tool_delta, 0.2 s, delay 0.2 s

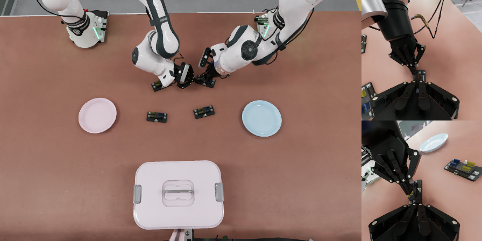R 53 1012 589, 75 66 4, -31 42 -85, 0. L 87 979 594, -41 88 24, 35 -9 93, 3. Camera 1034, -2 94 35, 100 2 0

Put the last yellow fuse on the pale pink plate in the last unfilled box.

R500500500500500500499 L499497508501500500497
